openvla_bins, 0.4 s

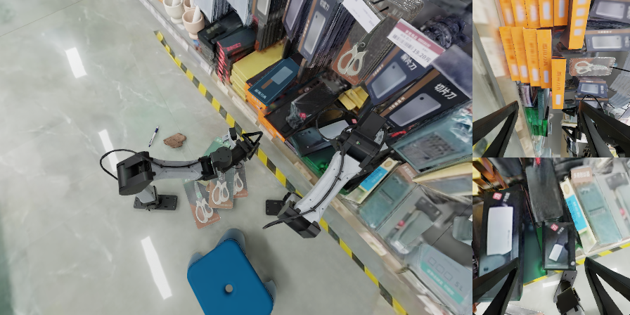R 399 0 696, 49 15 86, 34 87 -35, 98. L 86 -72 798, 78 -57 25, 3 -36 -93, 89. Camera 964, -3 -35 -94

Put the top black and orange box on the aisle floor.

128 128 128 128 128 128 255 128 128 127 129 128 128 231
